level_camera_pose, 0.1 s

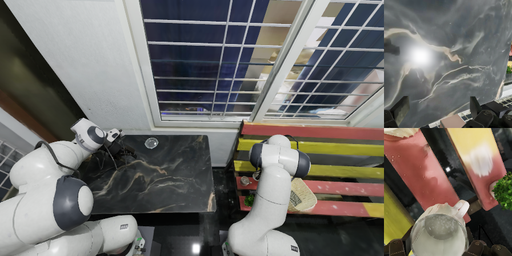R 557 1173 493, -19 98 -6, -53 -15 -84, 70. L -347 860 452, 50 86 -7, 86 -50 7, 87. Camera 1081, 2 77 64, 100 -3 0
R639793373481598494447485416070 L413715363550586493586450507087

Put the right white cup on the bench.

R645800373492600498449494414030 L401713362541591494591459505088
